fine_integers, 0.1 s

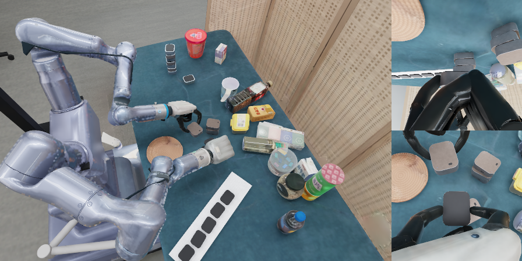R 447 -120 124, -7 59 -81, 99 12 0, 39, tips 8 94 120, -3 127 144, -13 80 91, -31 83 85, -46 81 73. L 405 -9 105, 27 -62 -73, 92 40 0, 46, tips 13 93 120, 31 131 139, 33 73 86, 42 80 64, 58 79 56. Camera 252 -503 907, 17 50 -85, 95 -32 0
44665,-12008,12381,-17338,-19532,-5675,3892,845,9393,11976,-267,12684,14370,-1327,8016,9135,-3092,8320,8493,-4557,8146,7334,40469,-851,10526,13534,20569,-5280,4588,1285,9251,12039,3061,13138,13856,3258,7258,8612,4217,8012,6431,5751,7941,5641

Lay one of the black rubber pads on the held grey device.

43771,-9383,13185,-15455,-20769,-5071,2283,845,9391,11979,-268,12675,14368,-1327,8016,9135,-3092,8320,8494,-4557,8146,7334,40463,-846,10518,13538,20569,-5283,2650,1294,9224,12076,3062,13111,13854,3258,7258,8612,4216,8012,6430,5752,7941,5642
